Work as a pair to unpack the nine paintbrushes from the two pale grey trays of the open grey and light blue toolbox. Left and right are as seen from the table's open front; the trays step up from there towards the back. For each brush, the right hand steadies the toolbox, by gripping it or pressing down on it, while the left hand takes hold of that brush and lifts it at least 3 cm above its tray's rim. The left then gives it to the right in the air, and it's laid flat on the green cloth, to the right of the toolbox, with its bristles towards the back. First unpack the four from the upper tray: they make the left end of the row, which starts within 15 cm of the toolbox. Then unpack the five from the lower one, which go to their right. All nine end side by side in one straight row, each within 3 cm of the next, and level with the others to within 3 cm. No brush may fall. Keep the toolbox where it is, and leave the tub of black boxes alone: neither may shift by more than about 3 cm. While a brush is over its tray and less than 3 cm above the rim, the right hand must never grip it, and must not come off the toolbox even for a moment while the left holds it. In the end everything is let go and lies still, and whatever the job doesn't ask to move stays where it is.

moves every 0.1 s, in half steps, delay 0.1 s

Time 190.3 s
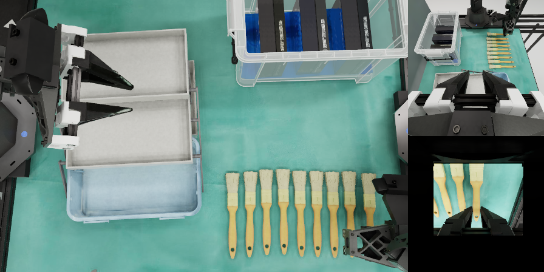C579 R578699235500600500600500497014 L472627288586552499500499400027

R500500500500500500513
hold
hold
hold
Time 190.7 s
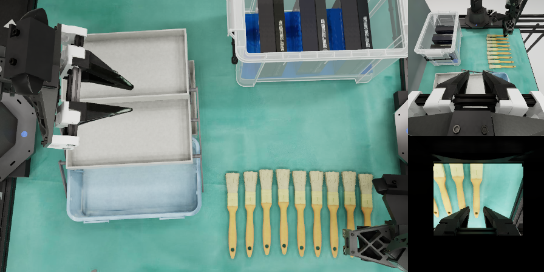C579 R578699235500600500600500497027 L472627288586552499500499400027

hold
R500482500
R500464500
R499438498
R493422492
R492408491
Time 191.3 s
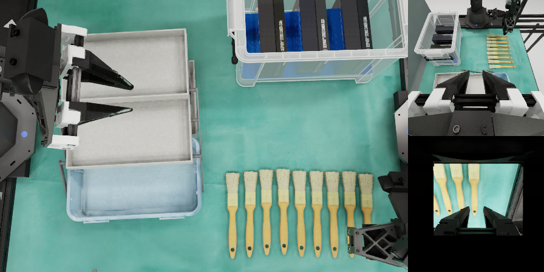C579 R579693237502600502600498497027 L472627288586552499500499400027

R492402491
R492408491
R491418492
R492448494
